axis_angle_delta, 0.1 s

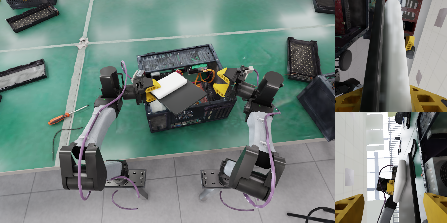R 305 -173 314, 48 88 -1, -3 1 -100, 61. L 274 59 297, 13 -99 -5, 16 -2 99, 31. Camera -164 1 876, 50 3 -86, 1 -100 -3

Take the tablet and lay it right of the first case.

right position: -0.4 0.5 0.3; rotation: -0.33 -0.68 0.65 1.5; gripper: 6.0
left position: -0.7 -0.3 3.1; rotation: -0.08 -0.97 -0.22 7.9; gripper: 0.0
